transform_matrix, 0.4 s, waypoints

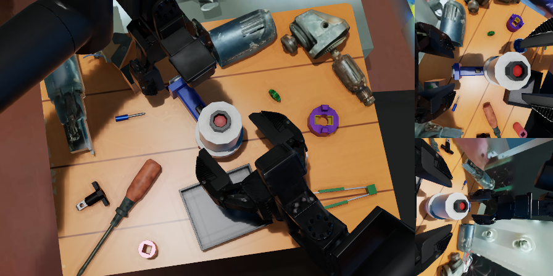R 381 16 128, 67 56 -50, 64 -77 0, 82. L 481 94 68, -18 -16 -97, -64 77 0, 61. Camera 192 28 1016, 19 1 -98, 7 -100 0
right matrix: 0.381 0.642 0.666 0.381 0.320 -0.767 0.557 0.016 0.868 0.001 -0.497 0.128; gripper: 0.082
left matrix: -0.748 -0.639 -0.182 0.481 -0.619 0.769 -0.157 0.094 0.240 -0.004 -0.971 0.068; gripper: 0.061

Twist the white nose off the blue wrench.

right matrix: 0.380 0.641 0.667 0.396 0.321 -0.767 0.555 0.027 0.868 0.003 -0.497 0.109
left matrix: -0.748 -0.637 -0.184 0.475 -0.619 0.771 -0.152 0.091 0.238 0.000 -0.971 0.043; gripper: 0.062
